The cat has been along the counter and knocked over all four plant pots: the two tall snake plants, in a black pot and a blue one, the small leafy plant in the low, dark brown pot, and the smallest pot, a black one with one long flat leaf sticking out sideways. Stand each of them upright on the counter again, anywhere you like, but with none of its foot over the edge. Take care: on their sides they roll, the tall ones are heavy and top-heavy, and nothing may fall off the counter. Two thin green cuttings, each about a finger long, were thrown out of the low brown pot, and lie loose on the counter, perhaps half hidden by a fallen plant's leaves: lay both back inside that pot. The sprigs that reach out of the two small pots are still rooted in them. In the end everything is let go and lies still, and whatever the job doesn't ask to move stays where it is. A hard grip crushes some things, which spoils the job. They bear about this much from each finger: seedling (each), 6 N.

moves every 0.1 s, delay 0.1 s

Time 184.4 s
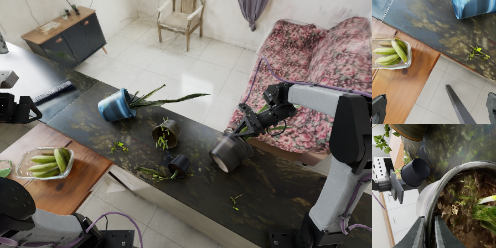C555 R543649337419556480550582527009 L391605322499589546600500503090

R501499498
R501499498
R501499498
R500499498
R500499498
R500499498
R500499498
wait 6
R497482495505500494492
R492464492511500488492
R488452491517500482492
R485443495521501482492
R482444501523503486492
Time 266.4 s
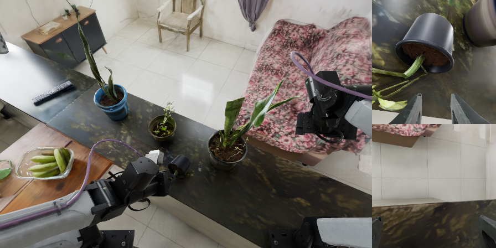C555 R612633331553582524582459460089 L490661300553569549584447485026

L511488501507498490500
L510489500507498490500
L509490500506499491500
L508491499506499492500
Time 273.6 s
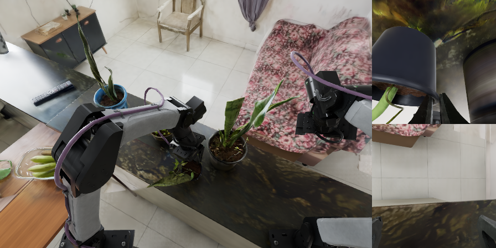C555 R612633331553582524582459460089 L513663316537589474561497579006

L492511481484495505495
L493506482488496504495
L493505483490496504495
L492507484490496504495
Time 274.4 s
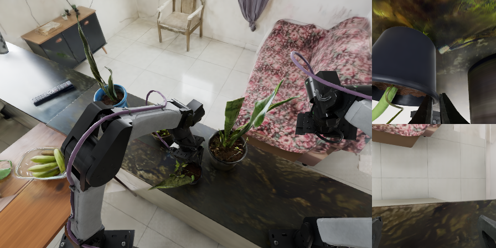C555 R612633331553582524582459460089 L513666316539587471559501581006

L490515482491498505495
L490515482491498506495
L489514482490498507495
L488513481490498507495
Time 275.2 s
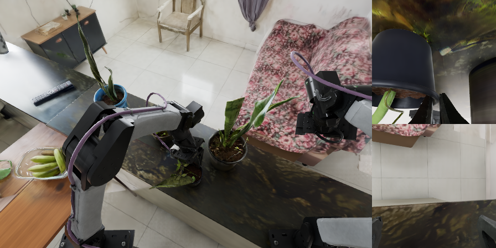C555 R612633331553582524582459460089 L513667315540586469558502581006

L489509486493499507496
L488509487493499507496
L488509488494499506496
L494505494497500503522
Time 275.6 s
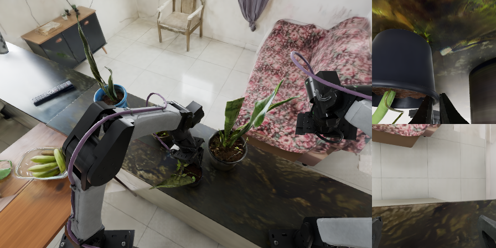C555 R612633331553582524582459460089 L513667315540586469558502582006

L500501499500501500522
L501500501501501500516
L502498503
L500487506
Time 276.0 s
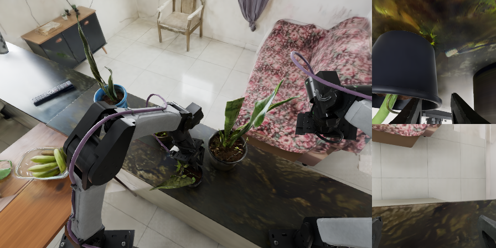C555 R612633331553582524582459460089 L513668314540585467557505582026

L499477508
L496462513503500500500
L497449518504500498500
L485445531505495498527
L472444540505490498527
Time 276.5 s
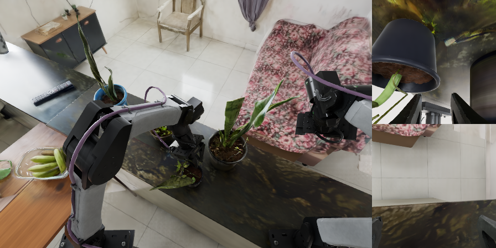C555 R612633331553582524582459460089 L512660317540585466556507583038

L461445544504486498540
L457443543505485498538
L471453527506491498526
L486462511506497498507
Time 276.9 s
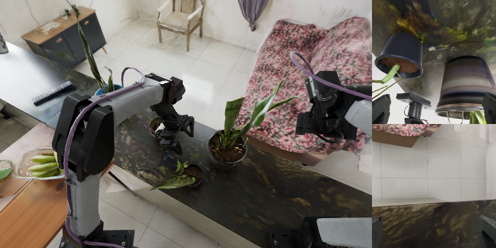C555 R612633331553582524582459460089 L498650331545585473539509592089

L497471501506501498500
L503474500507503497500
L503475503508503497500
L503475505509502496500
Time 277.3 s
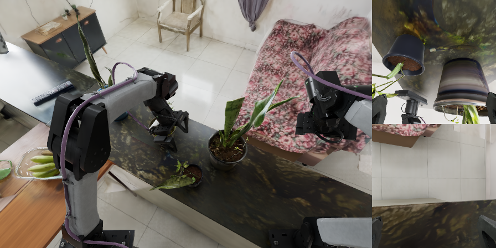C555 R612633331553582524582459460089 L497649330544585471539511592089

L503477505508502496500
L502484503506502498500
L501494503503501499500
L500502501
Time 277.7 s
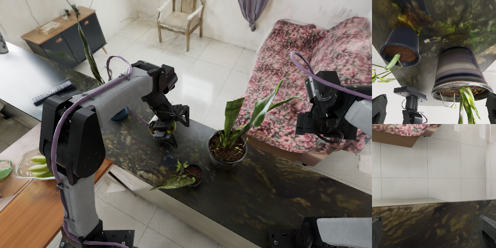C555 R612633331553582524582459460089 L498642332546586478540502591089

L499505500
L499505500
L499505500
L499504500
L499504500
L500504499
L500504499
L500504500
L500502501
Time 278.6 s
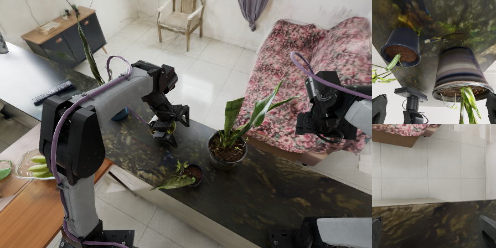C555 R612633331553582524582459460089 L498642331546586477541503591089

L500502501
L501502501
hold
hold
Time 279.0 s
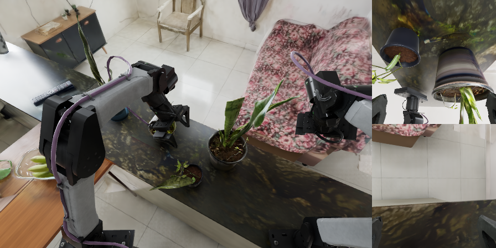C555 R612633331553582524582459460089 L498643331546586477541502591089

hold
hold
hold
hold
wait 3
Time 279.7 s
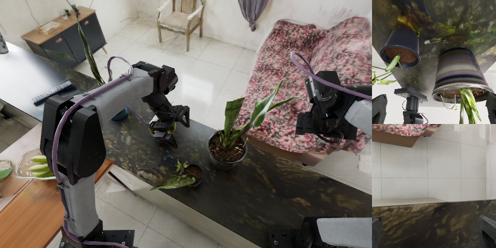C555 R612633331553582524582459460089 L498643331546586477541503591089

hold
hold
hold
hold
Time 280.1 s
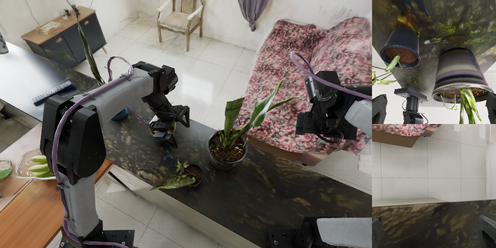C555 R612633331553582524582459460089 L498643331546586477541503591089

done
